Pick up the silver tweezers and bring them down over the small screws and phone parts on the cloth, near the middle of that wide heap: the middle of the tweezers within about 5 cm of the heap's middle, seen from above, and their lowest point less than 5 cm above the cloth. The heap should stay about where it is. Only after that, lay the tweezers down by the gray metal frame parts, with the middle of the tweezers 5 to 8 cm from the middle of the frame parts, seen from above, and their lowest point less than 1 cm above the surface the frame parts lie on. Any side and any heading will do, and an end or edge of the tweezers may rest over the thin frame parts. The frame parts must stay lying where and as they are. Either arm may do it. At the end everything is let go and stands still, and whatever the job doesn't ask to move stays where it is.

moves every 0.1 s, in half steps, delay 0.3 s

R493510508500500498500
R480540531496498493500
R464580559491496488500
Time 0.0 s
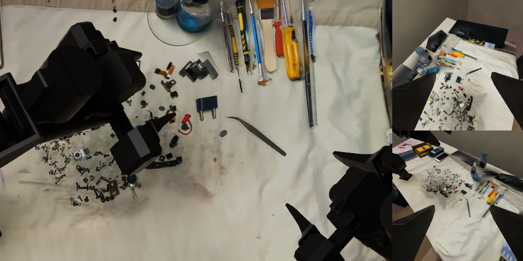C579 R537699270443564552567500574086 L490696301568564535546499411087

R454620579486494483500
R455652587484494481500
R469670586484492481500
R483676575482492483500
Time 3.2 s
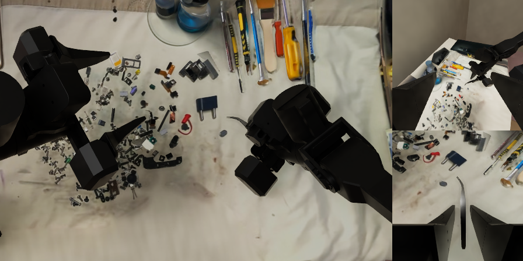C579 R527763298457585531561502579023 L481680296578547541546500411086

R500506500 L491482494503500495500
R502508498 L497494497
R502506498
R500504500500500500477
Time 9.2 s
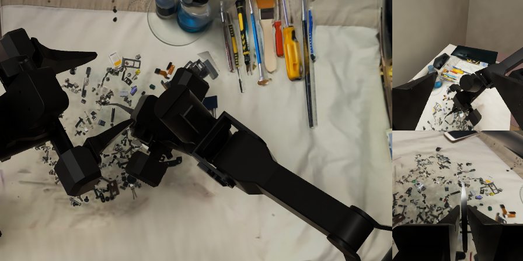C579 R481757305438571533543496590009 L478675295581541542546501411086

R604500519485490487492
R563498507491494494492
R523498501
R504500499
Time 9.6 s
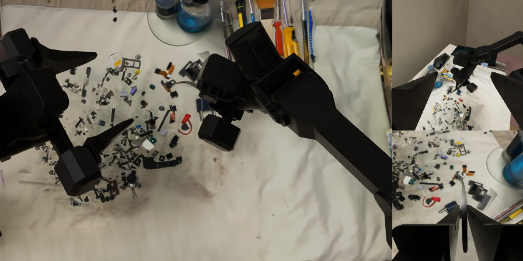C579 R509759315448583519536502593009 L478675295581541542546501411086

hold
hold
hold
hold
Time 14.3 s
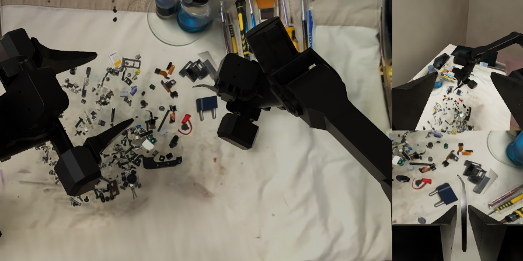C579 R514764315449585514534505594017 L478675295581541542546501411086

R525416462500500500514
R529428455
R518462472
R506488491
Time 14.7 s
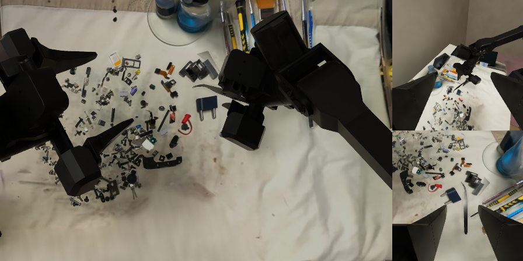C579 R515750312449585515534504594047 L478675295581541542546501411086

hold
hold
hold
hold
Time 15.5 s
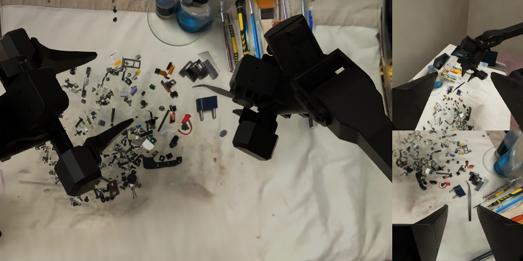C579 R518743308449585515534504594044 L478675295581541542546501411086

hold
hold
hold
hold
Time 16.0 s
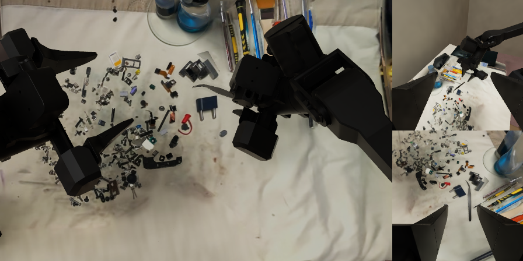C579 R518743308449585515534504594044 L478675295581541542546501411086

done
